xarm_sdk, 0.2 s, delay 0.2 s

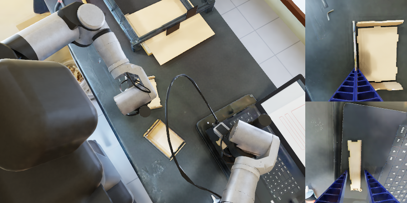R 457 -310 48, 0 1 -100, 100 3 0, 40. L 292 79 26, 13 28 -95, 92 -40 1, 3. Camera 159 -212 1043, 17 24 -96, 81 -59 0
right.set_servo_cartesian([456.5, -309.8, 47.9, 179.8, -0.4, 91.9])
right.set_gripper_position(328)
left.set_servo_cartesian([292.1, 79.3, 25.9, 179.3, -17.8, 66.9])
left.set_gripper_position(21)

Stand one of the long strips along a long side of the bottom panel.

right.set_servo_cartesian([456.3, -310.2, 46.8, 179.8, -0.4, 92.0])
right.set_gripper_position(285)
left.set_servo_cartesian([290.6, 78.1, 22.0, 179.7, -17.7, 66.3])
left.set_gripper_position(130)
